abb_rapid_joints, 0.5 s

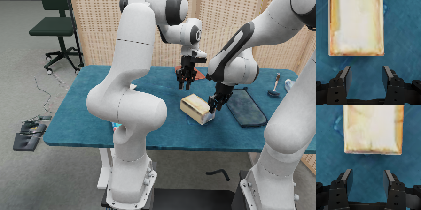R joints 53 -8 -28 -163 16 158 -77, 332 -76 105, -2 17 -99, 67 -73 -14, 40. L joints -13 28 -6 -107 -2 110 71, 492 71 108, -43 7 -90, -64 68 36, 40. Camera -572 82 821, 78 9 -62, 12 -99 0
T_ROB_R: MoveAbsJ [53.2,-7.7,-28.1,-162.8,15.6,158.3,-76.7], vmax, fine, tool0;
T_ROB_R: g_MoveTo 39.8;
T_ROB_L: MoveAbsJ [-12.8,28.2,-5.6,-106.8,-1.8,109.5,71.0], vmax, fine, tool0;
T_ROB_L: g_MoveTo 39.9;

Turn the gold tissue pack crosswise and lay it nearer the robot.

T_ROB_R: MoveAbsJ [58.4,6.5,-27.1,-157.3,38.5,162.9,-92.9], vmax, fine, tool0;
T_ROB_R: g_MoveTo 39.9;
T_ROB_L: MoveAbsJ [-13.4,33.2,-6.1,-108.2,-0.8,116.8,70.8], vmax, fine, tool0;
T_ROB_L: g_MoveTo 39.6;
